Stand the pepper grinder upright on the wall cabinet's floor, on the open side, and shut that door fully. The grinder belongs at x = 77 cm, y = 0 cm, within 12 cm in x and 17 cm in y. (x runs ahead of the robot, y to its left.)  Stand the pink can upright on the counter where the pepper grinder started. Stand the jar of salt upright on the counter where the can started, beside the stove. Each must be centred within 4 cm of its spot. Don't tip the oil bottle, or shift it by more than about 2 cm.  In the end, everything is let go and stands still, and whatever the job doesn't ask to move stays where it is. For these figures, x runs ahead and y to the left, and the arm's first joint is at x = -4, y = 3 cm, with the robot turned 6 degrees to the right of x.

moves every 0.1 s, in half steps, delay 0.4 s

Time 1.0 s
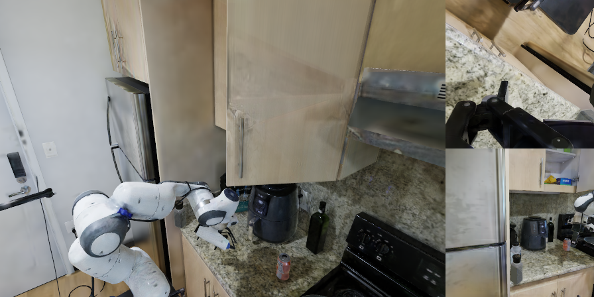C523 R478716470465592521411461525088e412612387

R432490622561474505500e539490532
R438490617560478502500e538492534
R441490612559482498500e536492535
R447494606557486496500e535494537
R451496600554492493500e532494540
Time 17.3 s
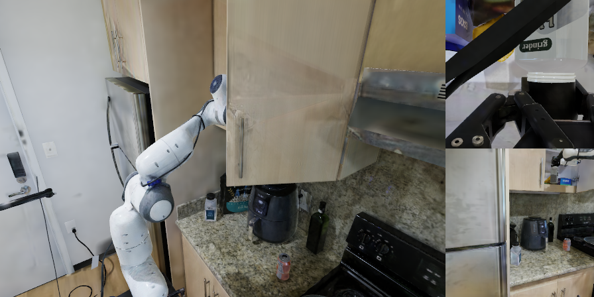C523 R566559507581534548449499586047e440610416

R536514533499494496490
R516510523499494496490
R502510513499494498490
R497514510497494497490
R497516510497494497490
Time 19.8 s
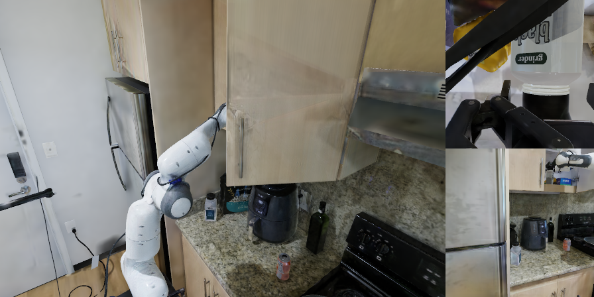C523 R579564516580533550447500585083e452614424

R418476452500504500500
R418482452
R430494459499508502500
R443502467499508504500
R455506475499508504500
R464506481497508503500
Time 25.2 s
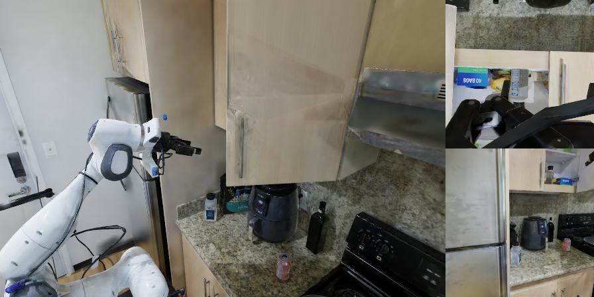C523 R476587458578538550446501584083e370650363

R501494502
R503496505
R503498503
R503498503
R503498503
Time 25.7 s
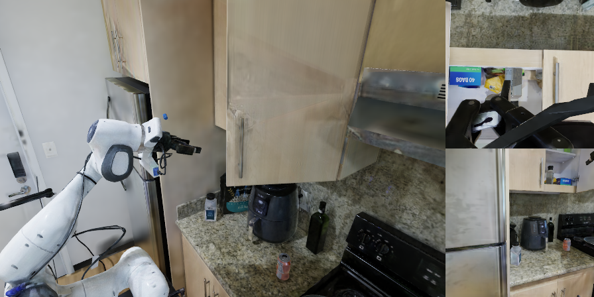C523 R475586458576538554442500581083e371650361

hold
hold
hold
hold
hold
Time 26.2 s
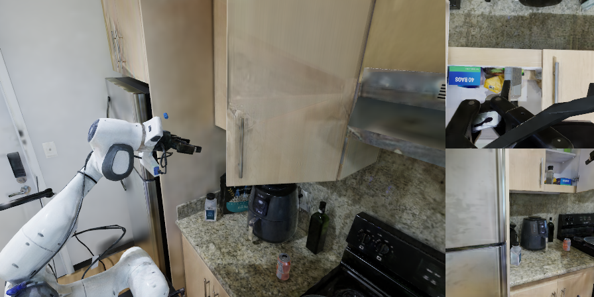C523 R476586459575538554442500581083e372649361

R508504471501494498462
R516508442501486498462
R522510423500480500465
R519516410502474501460
R516524409501470502460
R514530408499470502460
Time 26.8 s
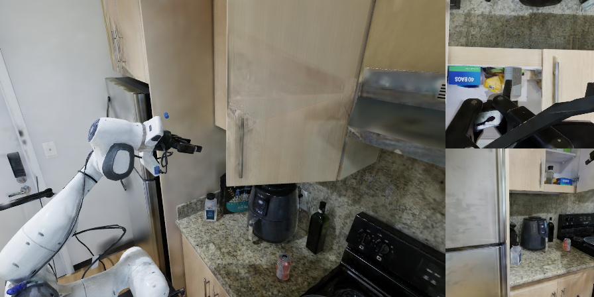C523 R476585458575538554442501581075e373649361

R505530433499476502460
R510530434498476501468
R518530430498476501477
R527530420496474501486
R521524435498478501500
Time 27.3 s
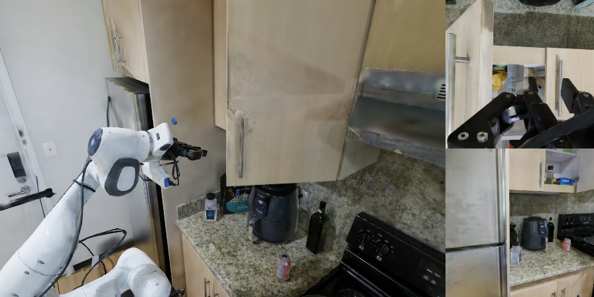C523 R482584442568537564431500573028e378654351

R532522445498476501500
R548522449498476499500
R563524447496474501500e567502461
R551522460496480501500e554498472
R560518473496480501500
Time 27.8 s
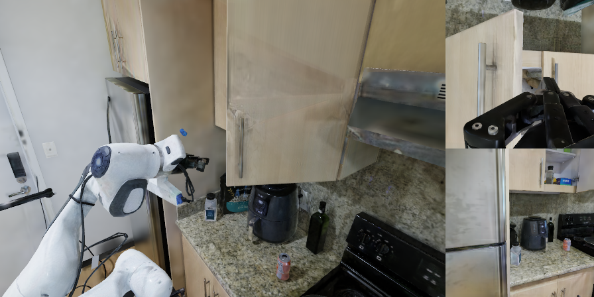C523 R487587429559536572423499563000e385659343

R571516485496480501500
R588516490493480502500
R574514496493484502500
R579514502493484502500
R582514505493484502500
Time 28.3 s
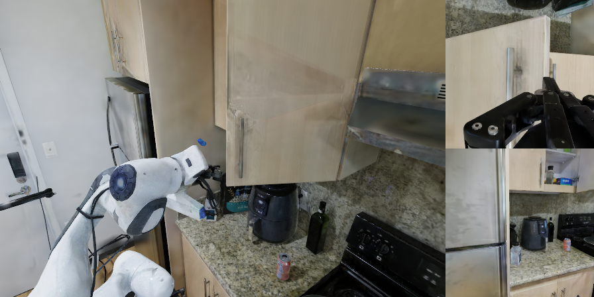C523 R497589420550535579416500554000e394660338

R595516504493484502500
R576514503493488502500
R575514521493488502500
R575514538493490502500
R583514551493492502500
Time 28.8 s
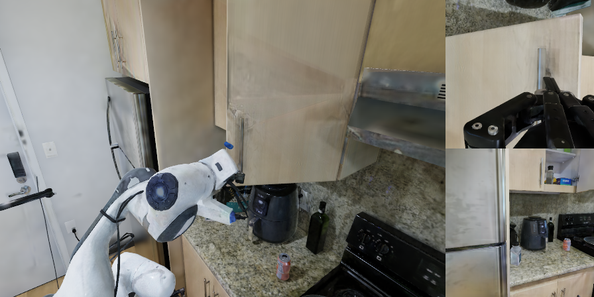C523 R511590419543534584411500545000e405656335

R567512542493494502500
R558510558494498500500
R550508572
R548508586494504498500
R540512572496504501500e525464522
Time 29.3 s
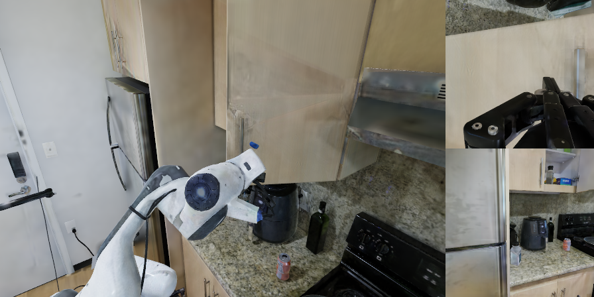C523 R523591422537535586408499540000e416650335

R534516578496508501500
R528518585497512503500
R524518598499514504500
R515520585498512506500
R514520591496516505500
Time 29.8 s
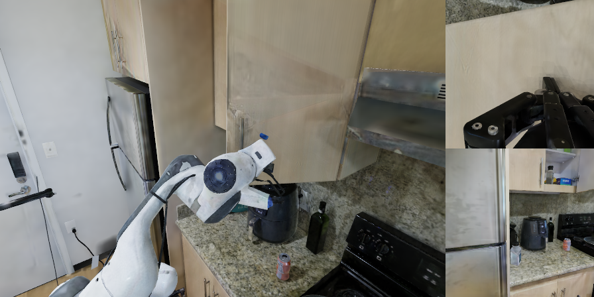C523 R531590434538536585408501540000e422644338

R513520593496520505500
R516518598497524503500
R514520577497522503500
R519520580497522503500
R525520582497524503500
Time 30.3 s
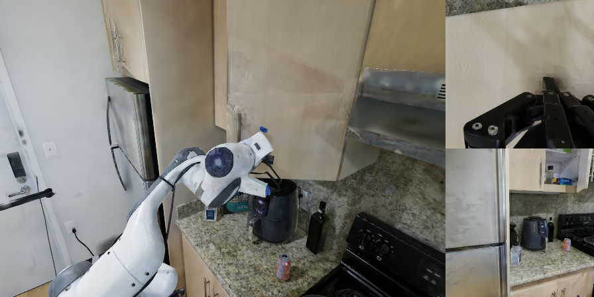C523 R535590448543536583411500546000e423637344

R531518588497526503500
R525518572497520503500
R533518576497522503500
R538516577497522503500
R545512582498526501500
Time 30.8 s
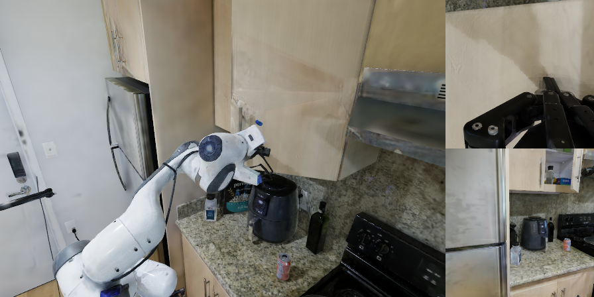C523 R537590463553536577418500557000e421628353

R538510565498520501500
R547508568498522501500
R553506569498524501500
R562502574499526502500
R550500560499522502500
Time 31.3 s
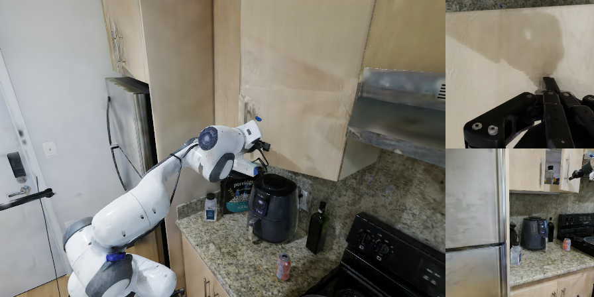C523 R543591476562536570425500566000e420619365

R557500562499524502500
R563498564498528499500
R562496559500528500500
R551496548500520500500
R540496536501512498500
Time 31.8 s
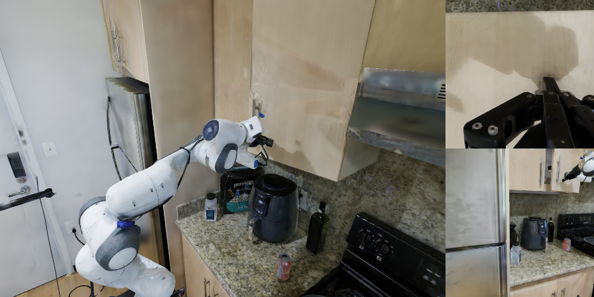C523 R551592488569537562434500575000e422612380

R527494522501506498500
R516492511
R510490509
R508490509
R508494509
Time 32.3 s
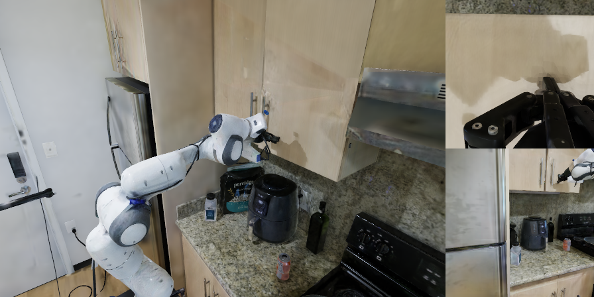C523 R561593496576538553443500582000e426609393

R512496510
R511496512
R515496513
R515496513
R515496513
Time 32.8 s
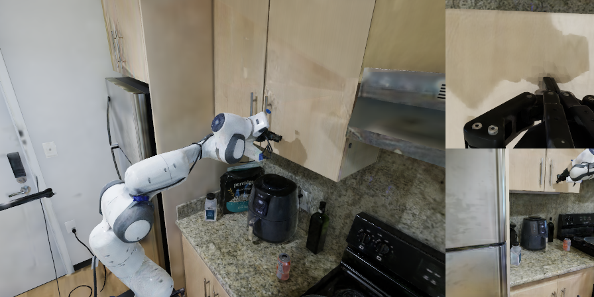C523 R563593498576538552443501582000e428609395

R488496497
R464496479
R449496469
R432498460502502501540
R425506456501502502540
R427512458499500504540
R433518464499500504540
R442518469499500504540
R449520473499502504540
R457520477497502503540
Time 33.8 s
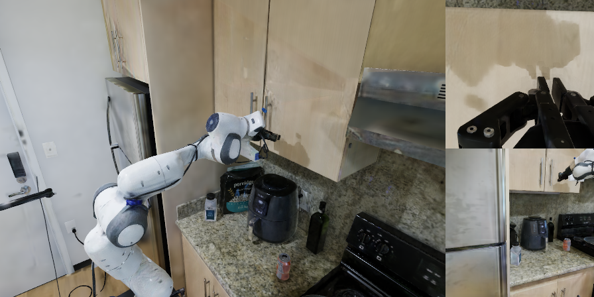C523 R558590494577536552444500583017e424609392

R458518480497502503540
R460516480497502503531
R460516480499502504522
R466516482499502502514
R471516485499502502505
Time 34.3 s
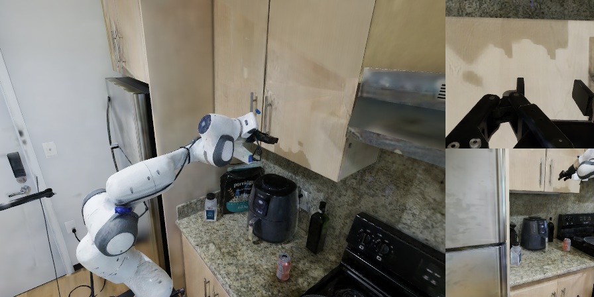C523 R552590490577536553443500582061e419611387

R474516488
R477514492
R479514494
R479512494
R481512493
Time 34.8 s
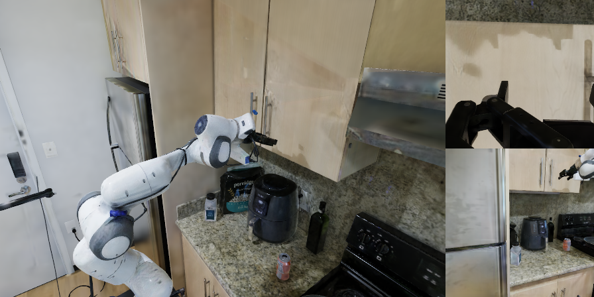C523 R549590488577536553443500582088e417611384

R487508494
R493504494
hold
hold
R503500503
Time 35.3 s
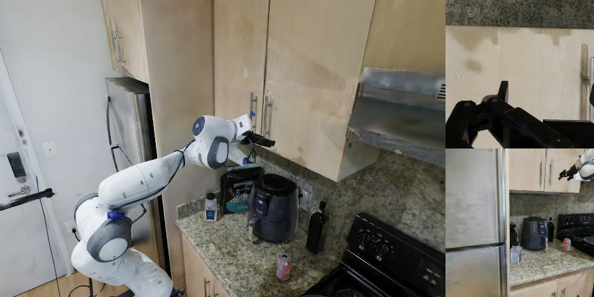C523 R547592487577537552444500583088e416612383

R503500503
R503500503
R503498503
R503498503
R503498503
R503498503
R503498503
R503498503
R503496503
R502496501
R502496501
R502494501
R502496501
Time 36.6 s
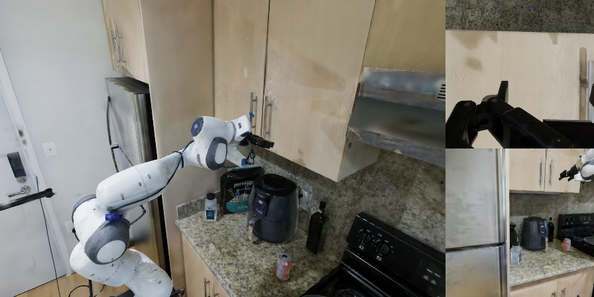C523 R546593487577537552444500583088e415612382

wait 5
R515532504495500505500e506496510
R554624509482504520500e520486539
R599754503464508540500e544476579
R586726504469506535500e540480572
R603816481462508547500e564478595
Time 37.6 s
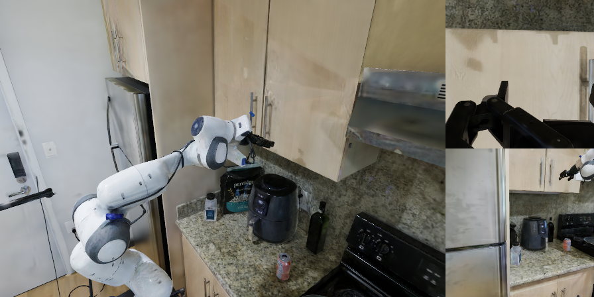C523 R547592487577537552444500583088e416612384

R566722481474504534500e547486568
R566814442467506551500e570490582
R538724453477502537500e549496555
R527806414473506553500e575500567
R509714438483504539500e553502546
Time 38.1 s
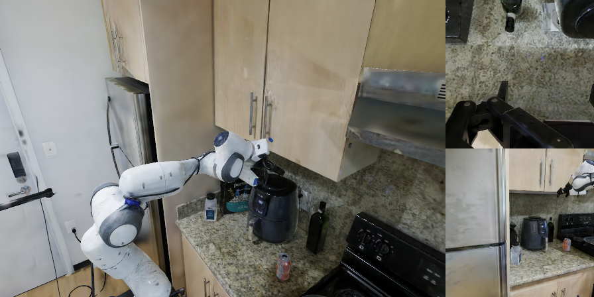C523 R562632486569562538449504586088e423609394

R491768408481506551500e573508552
R471768398483508551500e578514547
R468700422489504540500e558512531
R469646441494502529500e544510521
R477566477500498515500e518504509
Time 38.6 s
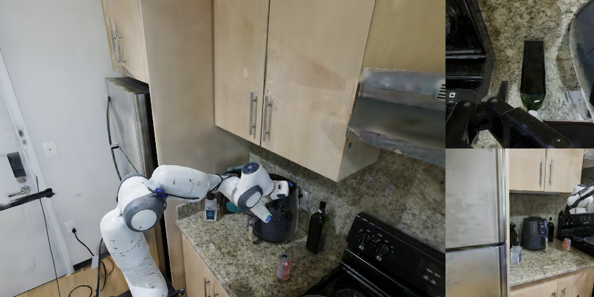C523 R571684473548585521454505589088e436608407

R481520493502498507500
R484498499
R483492501
R483492501
R483492501
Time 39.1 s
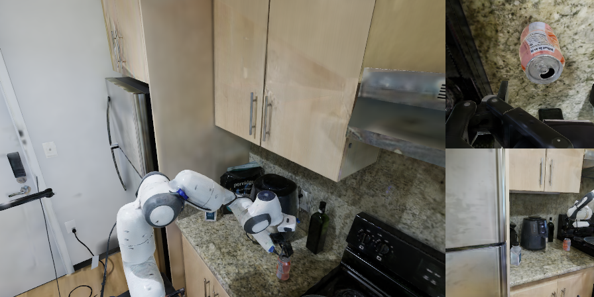C523 R568718460529595511457502590088e447611414

R484492499
R484494499
R486496498
R490498497
R497500497
hold
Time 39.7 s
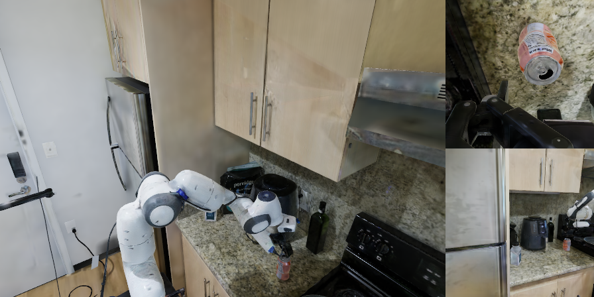C523 R567717460528595513457501590088e447611414

hold
R504502501
R504502501
R504502501
R504502501
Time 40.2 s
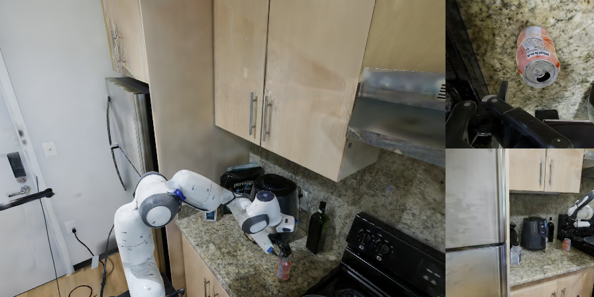C523 R566717459528595513456500590088e445610413

R504502501
R504502501
R504502501
R504502501
R504502501
R504502501
R504502501
hold
hold
R504500501
R504498501
R504498501
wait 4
R511528505
R523554508
